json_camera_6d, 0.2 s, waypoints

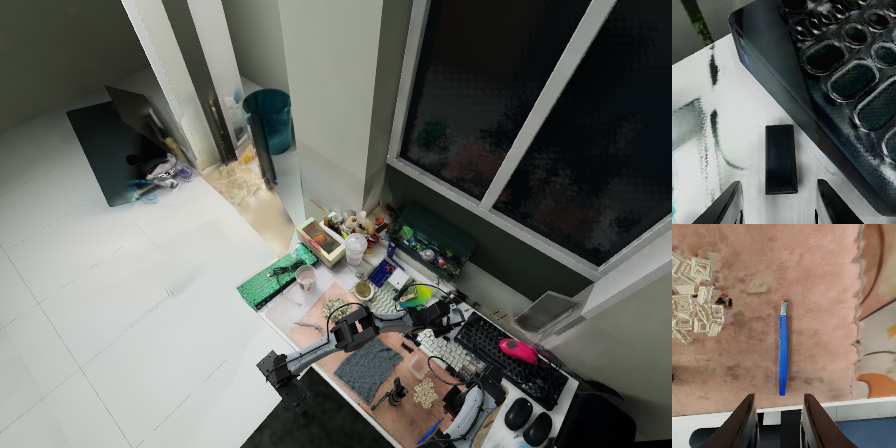R 358 593 1045, -16 67 73, 63 64 -44, 24. L 446 388 1301, 77 25 58, 18 80 -58, 35. Camera 1301, 0 -59 -81
{"right": {"position": [0.358, 0.593, 1.045], "rotation": [0.757, -0.392, 0.522, 0.634, 0.635, -0.441], "gripper": 0.024}, "left": {"position": [0.446, 0.388, 1.301], "rotation": [0.607, -0.552, -0.572, 0.182, 0.797, -0.576], "gripper": 0.035}}

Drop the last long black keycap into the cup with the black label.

{"right": {"position": [0.358, 0.593, 1.045], "rotation": [0.758, -0.389, 0.524, 0.631, 0.638, -0.441], "gripper": 0.024}, "left": {"position": [0.453, 0.390, 1.305], "rotation": [0.590, -0.560, -0.582, 0.182, 0.794, -0.580], "gripper": 0.034}}
